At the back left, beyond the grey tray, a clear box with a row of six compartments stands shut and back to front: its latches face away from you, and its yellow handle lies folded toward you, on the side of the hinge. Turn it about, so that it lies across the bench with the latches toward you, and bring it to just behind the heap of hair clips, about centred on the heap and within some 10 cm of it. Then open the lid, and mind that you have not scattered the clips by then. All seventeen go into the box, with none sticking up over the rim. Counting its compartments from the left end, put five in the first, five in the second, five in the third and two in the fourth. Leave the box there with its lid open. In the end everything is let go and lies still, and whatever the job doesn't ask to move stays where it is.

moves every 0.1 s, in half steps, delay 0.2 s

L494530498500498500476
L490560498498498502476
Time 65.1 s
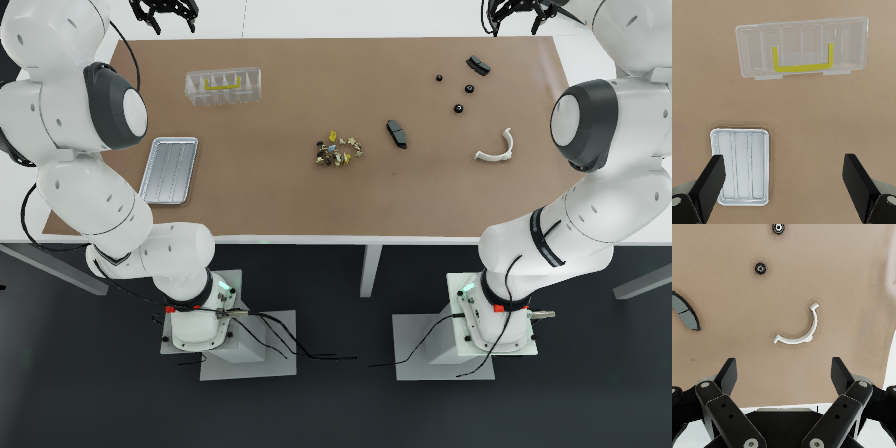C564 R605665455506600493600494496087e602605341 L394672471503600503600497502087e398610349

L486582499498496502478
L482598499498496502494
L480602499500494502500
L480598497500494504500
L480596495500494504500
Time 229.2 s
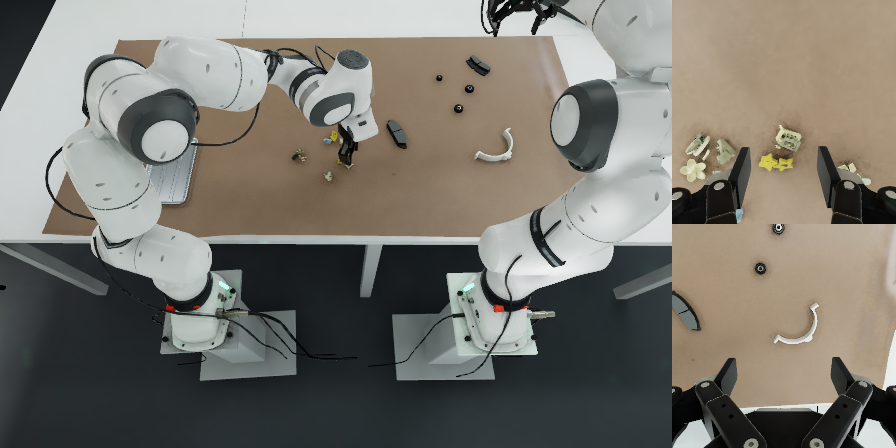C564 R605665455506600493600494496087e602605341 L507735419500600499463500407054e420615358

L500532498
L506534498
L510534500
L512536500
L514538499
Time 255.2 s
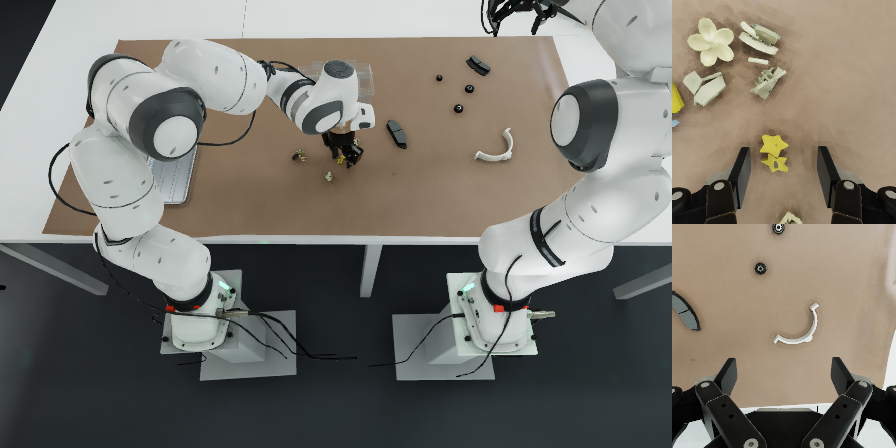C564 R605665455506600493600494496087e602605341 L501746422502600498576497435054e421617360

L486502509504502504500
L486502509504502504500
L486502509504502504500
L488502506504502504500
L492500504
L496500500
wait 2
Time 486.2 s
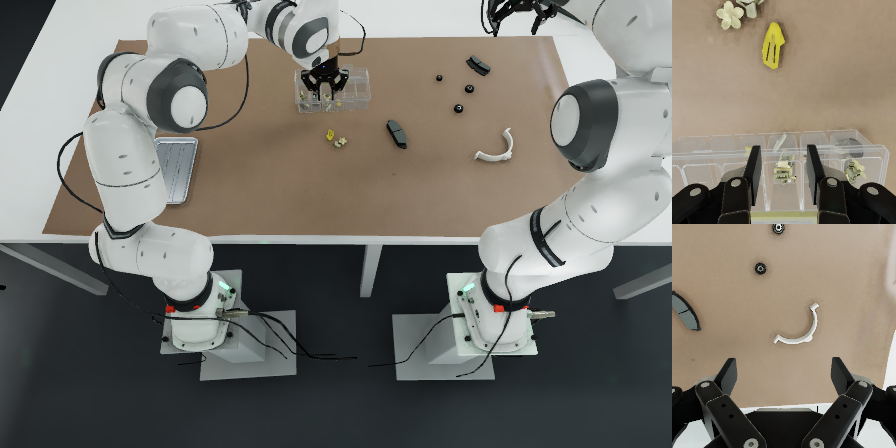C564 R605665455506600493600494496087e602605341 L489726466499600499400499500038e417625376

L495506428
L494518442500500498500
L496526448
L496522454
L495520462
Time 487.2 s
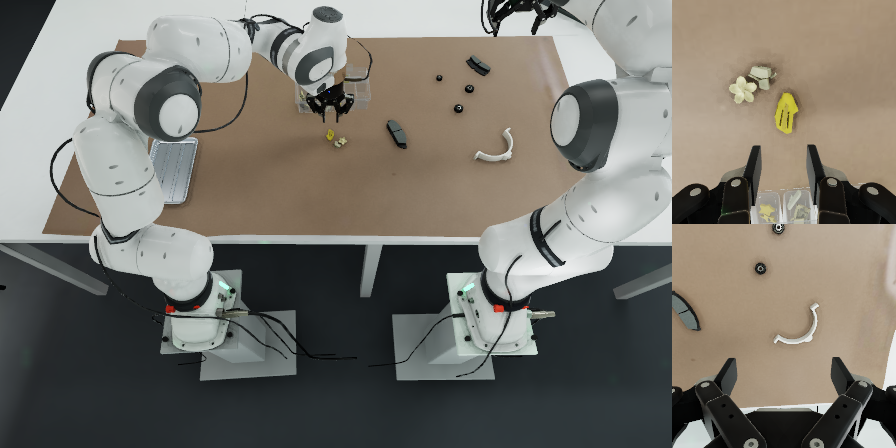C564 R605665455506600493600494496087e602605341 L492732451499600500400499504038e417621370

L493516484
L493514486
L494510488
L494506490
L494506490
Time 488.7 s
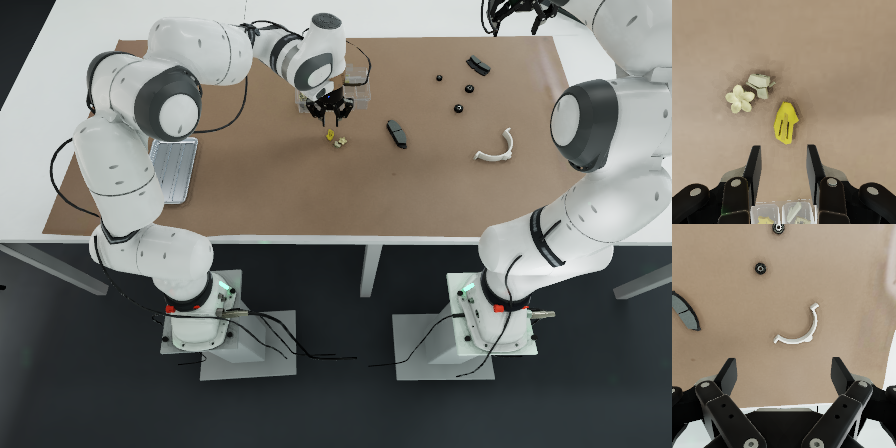C564 R605665455506600493600494496087e602605341 L492735450499600500400499503038e417621370

L496498492
L496498492
L496498492
L496498492
L496498492
L496498492
L496496490
L496494492
L494492494
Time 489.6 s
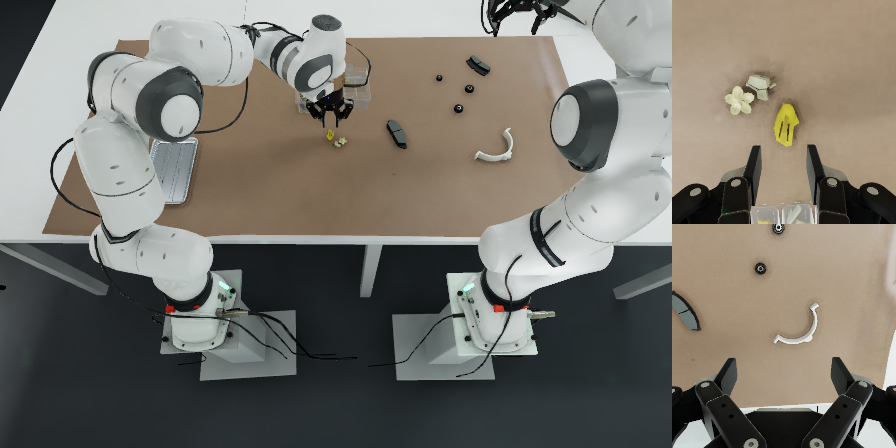C564 R605665455506600493600494496087e602605341 L492736449500600500400500503038e417621370

L494492496
L496492496
L496492496
L496494494
L496494494
L496494496
L496492496
L496492496
L496492496
L496494496
L496494496
L496494496
L498494496
L498496496
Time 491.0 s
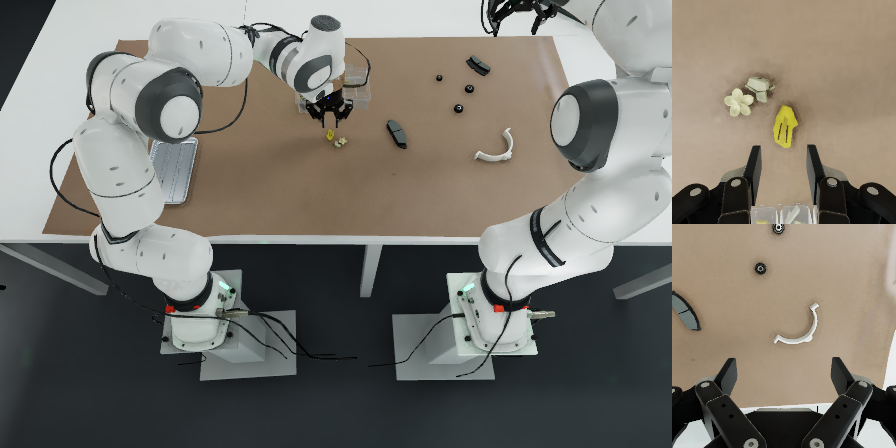C564 R605665455506600493600494496087e602605341 L492736449500600500400500502038e417620369

L498496498
L498498498
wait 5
L498516498
L498530498
L500540500
L502536502
L504536506
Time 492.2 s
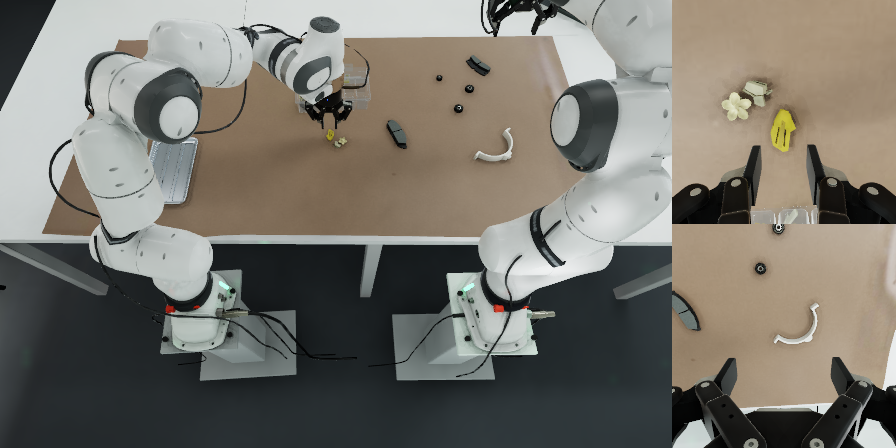C564 R605665455506600493600494496087e602605341 L491737448500600500400500502038e417620369

L508534508
L510536510
L510538512
L513540514
L513542514
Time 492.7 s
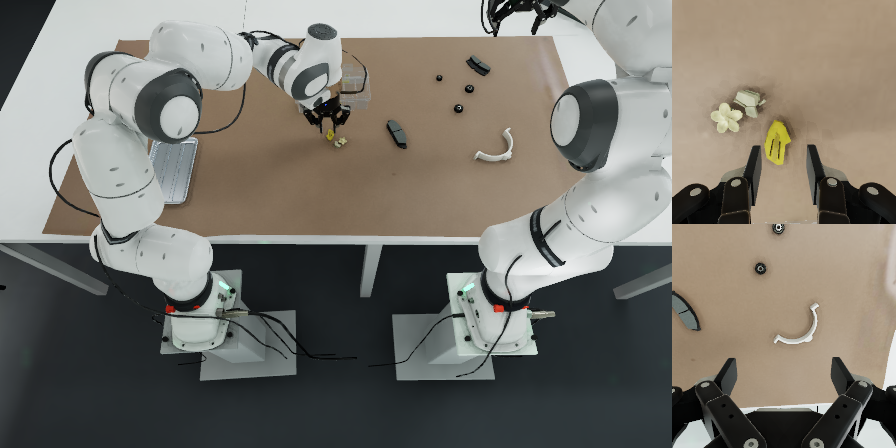C564 R605665455506600493600494496087e602605341 L490740447500600500400500502038e417620369

L513540514
L511534514
L511528516
L509522516
L509520516
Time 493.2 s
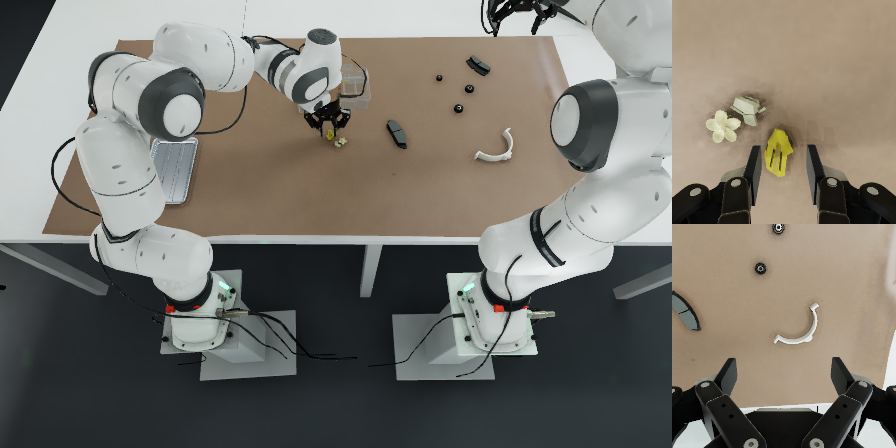C564 R605665455506600493600494496087e602605341 L490743447501600499400501502038e418621370

L509520516
L509520516
L509520516
L511518514
L510512512
L510506510
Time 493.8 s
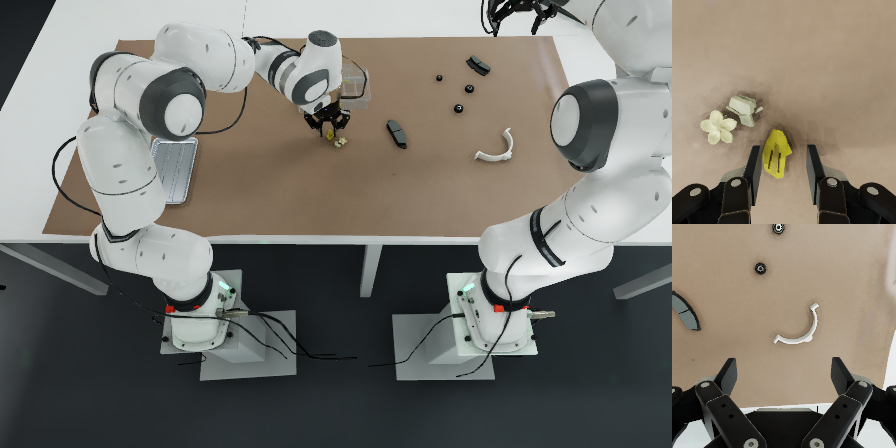C564 R605665455506600493600494496087e602605341 L490745447500600500400500503038e418622371

L506500508
L502500504
hold
hold
L500500500500500500462
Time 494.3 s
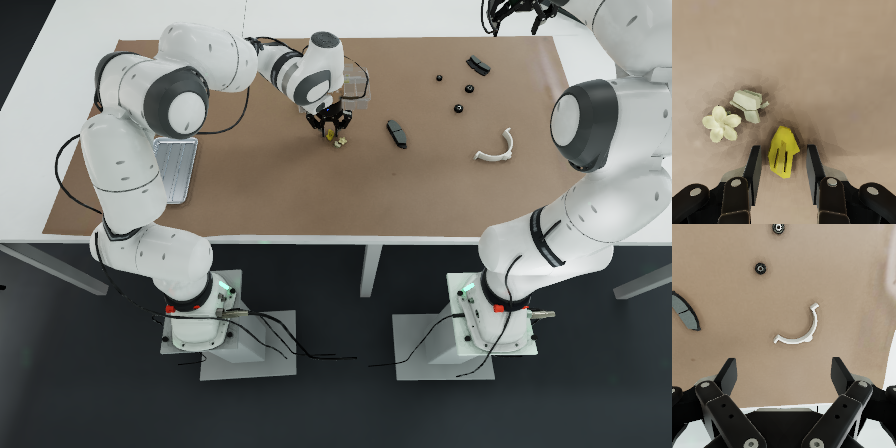C564 R605665455506600493600494496087e602605341 L491746449500600500400500503038e418623373

L500500500500500500462
L500500498498500500464
L498502496498500500477
L498502496498500500477
L498502496498500500477
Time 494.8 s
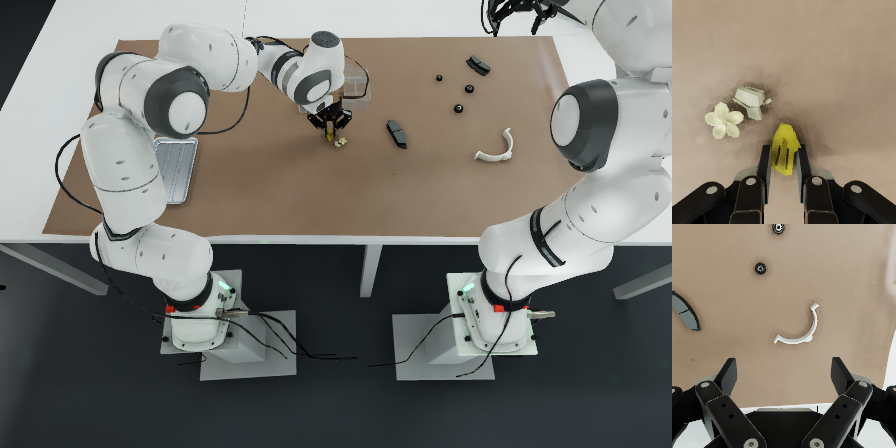C564 R605665455506600493600494496087e602605341 L492746449500600501400500503023e418623373

L498502496
L498502496
L498502496
L498502496
L498464496
L498426496
L498404496498482500490
L498390496500466500490
L494388490500454500490
L491394486500448498490
L493408482500446498490
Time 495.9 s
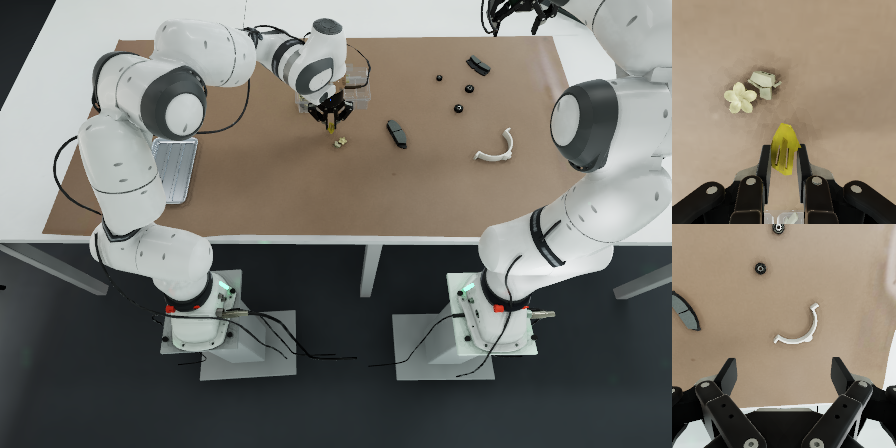C564 R605665455506600493600494496087e602605341 L492737451499600500400499493023e418622371

L493422482500446498490
L493430482500446498490
L495436482500446498490
L495436484500446498490
L495434484500446498490
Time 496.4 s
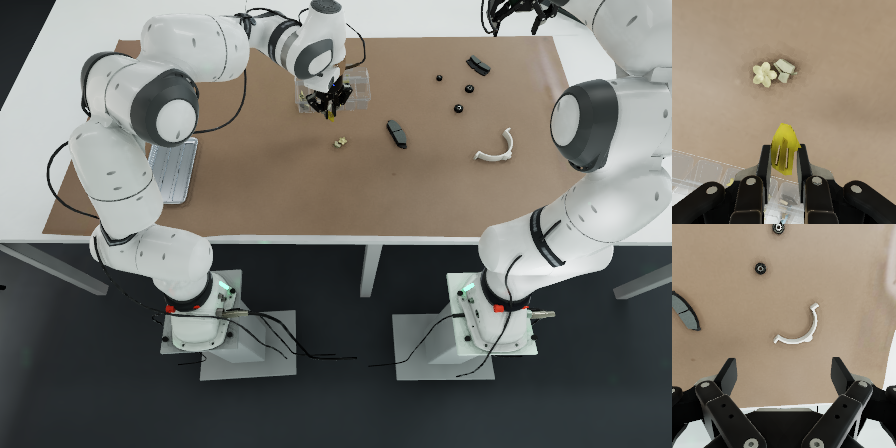C564 R605665455506600493600494496087e602605341 L492726451499600500408499460023e417619366

L495432484500444498490
L495432484500444498490
L495432482500444498490
L495432482500446498490
L495432482500446498490
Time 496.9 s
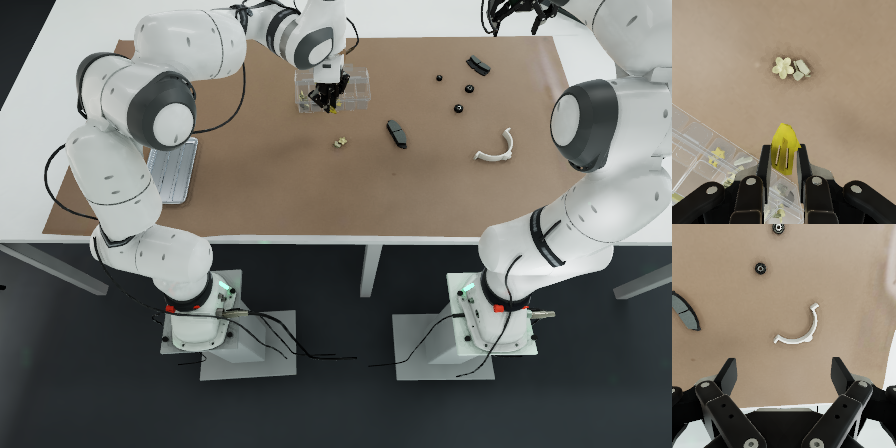C564 R605665455506600493600494496087e602605341 L492718451499600500428499431023e417617364

L495432482500446498490
L495432482500446498490
L495434482500446498490
L495434482500446496490
L497434482500446496490
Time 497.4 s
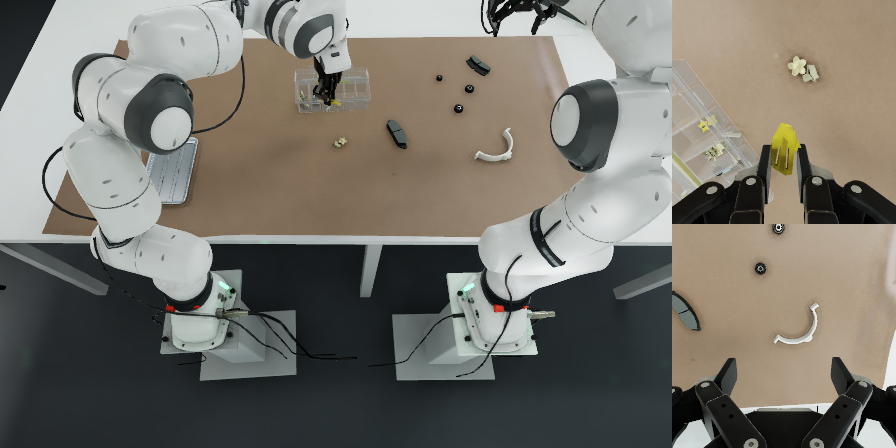C564 R605665455506600493600494496087e602605341 L492711451499600500456500410023e417616361

L495434482500446496490
L495432480500446498490
L497446480500462498490
L497458480498478496490
L497468480498490496490
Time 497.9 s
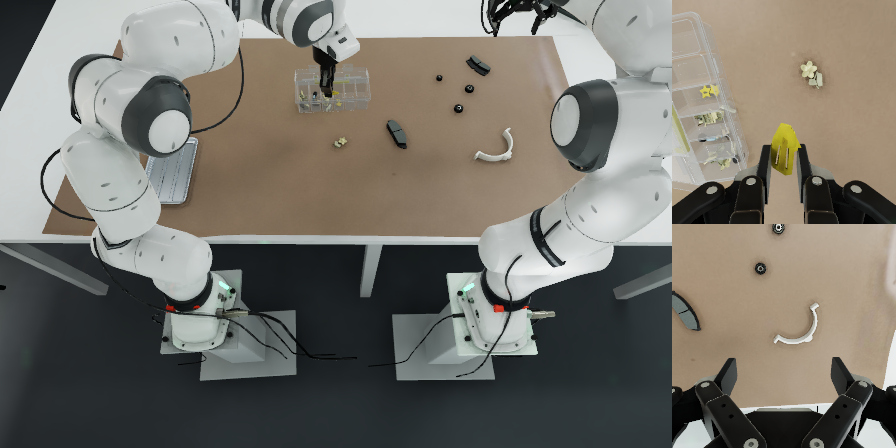C564 R605665455506600493600494496087e602605341 L492703451499600500489500401023e417615360

L495474480498494496490
L497476480
L497476480
L497476480
L497476480
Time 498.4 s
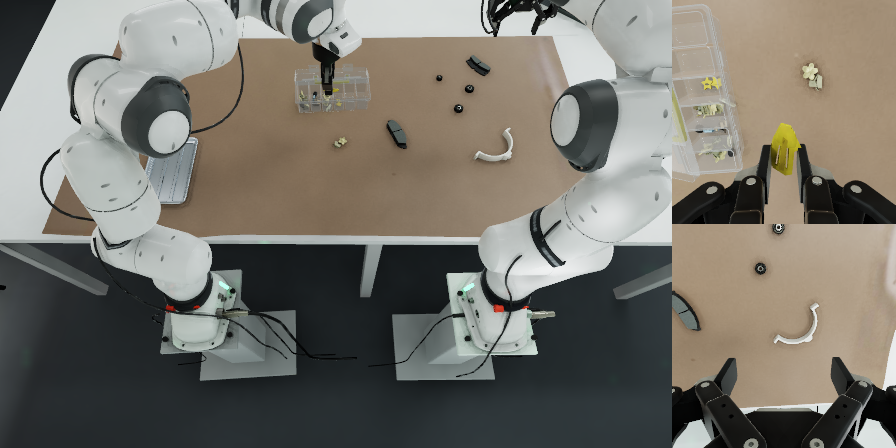C564 R605665455506600493600494496087e602605341 L492702451499600500496500400023e417615359

L497476480
L497476480
L495476482
L495482486
L496492490
L496502492
